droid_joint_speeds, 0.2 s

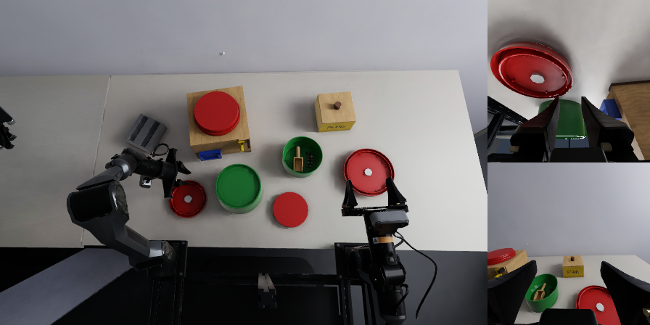R joints 3 1 -1 13 4 -8, 187 -286 257, 100 7 0, 7 -99 -8, 100. L joints 16 104 -43 -39 48 -45, 253 252 61, -1 -49 -87, 100 -1 0, 33. Camera -1 1 1031, 30 5 -95, 1 -100 -5

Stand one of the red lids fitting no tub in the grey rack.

[0.00, 0.00, 0.00, 0.00, 0.00, 0.00, 0.00, 0.00, 0.01, 0.02, -0.02, -0.02, 0.02, 0.67]
